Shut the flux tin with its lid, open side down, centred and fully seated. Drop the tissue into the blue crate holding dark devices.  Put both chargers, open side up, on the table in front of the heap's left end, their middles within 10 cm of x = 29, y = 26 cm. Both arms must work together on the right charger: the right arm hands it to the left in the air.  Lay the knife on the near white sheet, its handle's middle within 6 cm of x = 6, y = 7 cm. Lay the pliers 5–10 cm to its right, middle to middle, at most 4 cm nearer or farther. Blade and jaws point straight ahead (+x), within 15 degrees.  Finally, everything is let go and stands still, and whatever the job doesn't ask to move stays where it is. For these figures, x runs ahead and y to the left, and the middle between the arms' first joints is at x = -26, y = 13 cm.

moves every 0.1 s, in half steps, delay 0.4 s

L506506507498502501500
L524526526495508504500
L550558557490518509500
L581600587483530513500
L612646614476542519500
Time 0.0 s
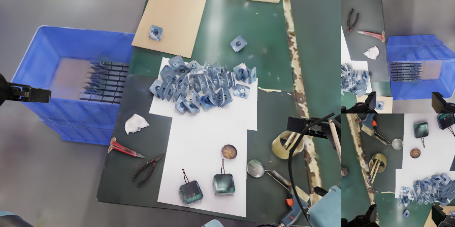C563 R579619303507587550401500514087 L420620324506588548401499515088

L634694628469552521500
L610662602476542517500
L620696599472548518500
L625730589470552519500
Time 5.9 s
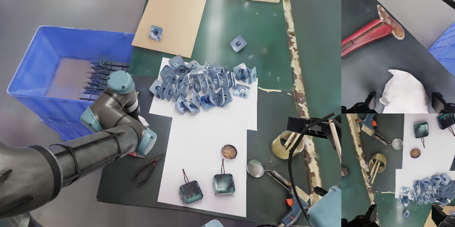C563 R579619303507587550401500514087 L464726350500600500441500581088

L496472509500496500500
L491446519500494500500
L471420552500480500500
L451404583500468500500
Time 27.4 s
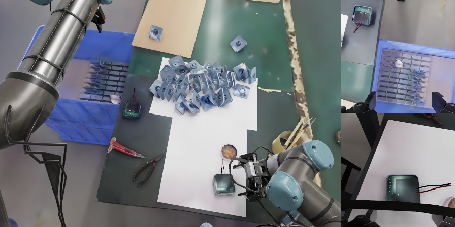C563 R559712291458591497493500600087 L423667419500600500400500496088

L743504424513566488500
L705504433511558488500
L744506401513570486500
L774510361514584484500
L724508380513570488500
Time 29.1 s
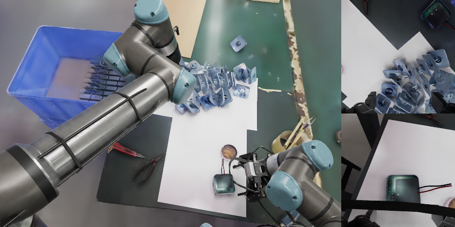C563 R558713291459591497493500600087 L507673371523597506440509580088

L563524291512568482500
L545524302512564482500
L533522318510560485500
L522518352509548487500
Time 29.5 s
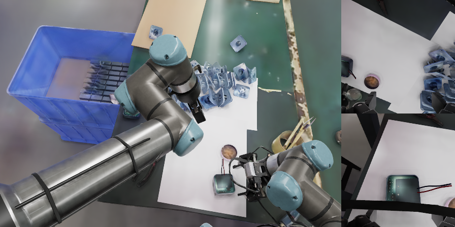C563 R558713291459591497493500600087 L526676339533594502476506597088

L513512401506532492500
L506508440503520495500
L503504468501510498500
L501502483
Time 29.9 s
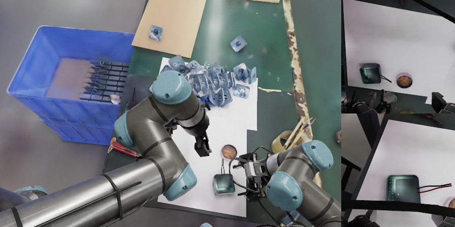C563 R558713291459591497493500600087 L532679315540592497503503600088

L502500491
L501498496
hold
hold
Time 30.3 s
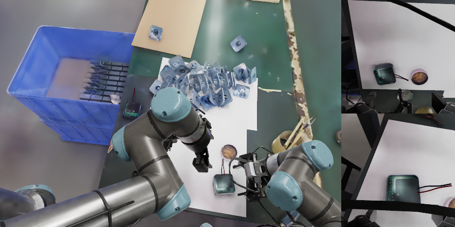C563 R558713291459591497493500600087 L533681306542591494513501599088

hold
hold
R498508501
R494516500
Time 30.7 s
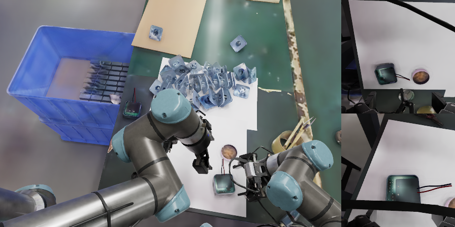C563 R558713291459591497493500600087 L533680305542591494514501599088

R492522500
R489526499
R489526499
R491524498
R492522500
R494520500
R494518500
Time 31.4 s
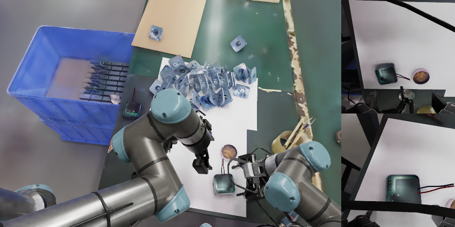C563 R558715291459591497493500600087 L533680305542591494514501599088

R494518500
R494516500
R494514500
R494514500
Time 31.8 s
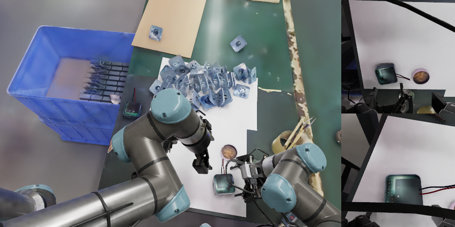C563 R557717291459591497493500600087 L533680305542591494514501599088

R494512500
R496512499
R496510499
R496510499
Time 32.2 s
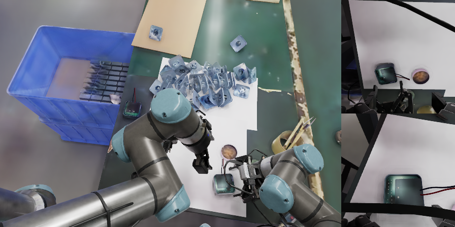C563 R556719291459591497493500600087 L533680305542591494514501599088

R496510499
R496508499
R496508499
R496508499
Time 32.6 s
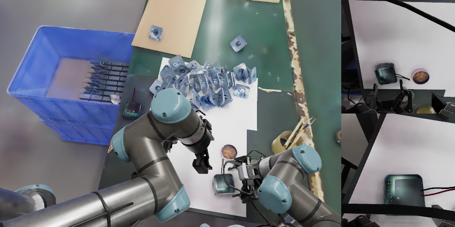C563 R556720291459591497493500600087 L533680305542591494514501599088

R496508499
R496510499
R496510501
R498508501
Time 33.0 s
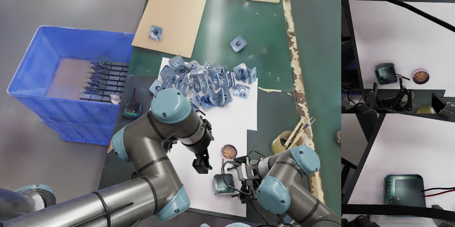C563 R555721291459591497493500600087 L533680305542591494514501599088

R498506501
R498504501
hold
hold
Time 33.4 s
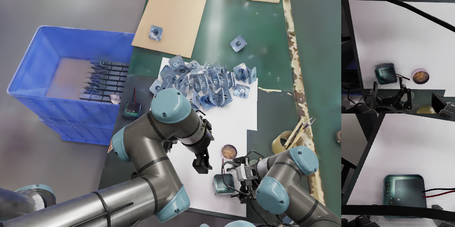C563 R555722291459591497493500600087 L533680305542591494514501599088

hold
R499500498500500500462
R500500500500500500462
R500500500500500500462
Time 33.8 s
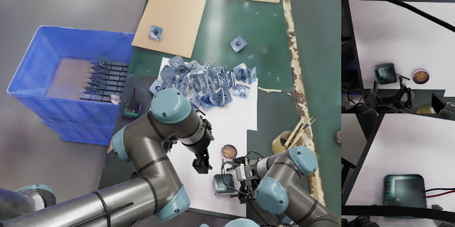C563 R555723291459591497493500600087 L533680305542591494514501599088

R500498500
R500498500500500500474
R501494498500500500481
R499466502500500500481
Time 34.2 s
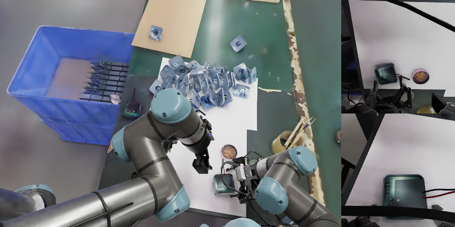C563 R555723291458591497493500600081 L533680305542591494514501599088

R497440505500500500481
R484402525500510500490
R471374544500520500490
R459354560500530500490
